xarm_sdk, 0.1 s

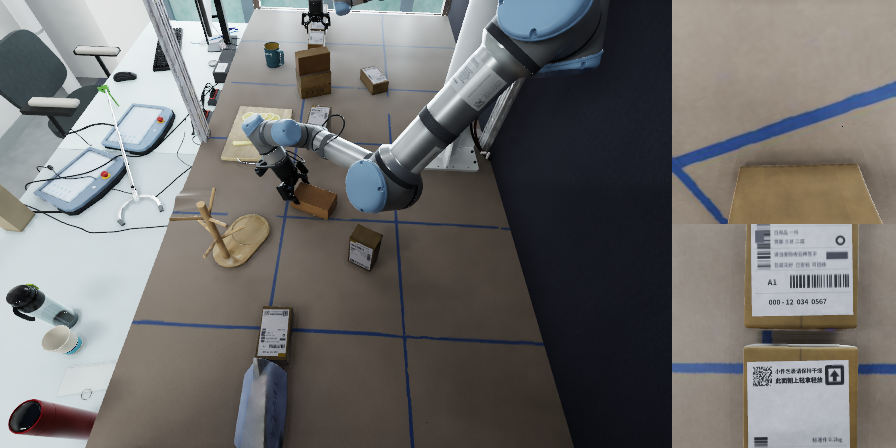R 564 -757 77, 0 0 -100, -100 1 0, 88. L 540 320 38, -47 18 -87, -36 -93 0, 87. Camera 408 1111 1003, 1 -57 -82, -100 -3 1
right.set_servo_cartesian([564.4, -756.9, 77.2, -179.9, 0.1, -90.3])
right.set_gripper_position(850)
left.set_servo_cartesian([540.4, 320.0, 38.2, -179.9, 30.0, -21.1])
left.set_gripper_position(845)

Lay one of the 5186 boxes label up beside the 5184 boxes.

right.set_servo_cartesian([564.4, -756.9, 77.2, -179.9, 0.1, -90.4])
left.set_servo_cartesian([537.9, 322.0, 35.4, -180.0, 30.0, -21.1])
left.set_gripper_position(460)
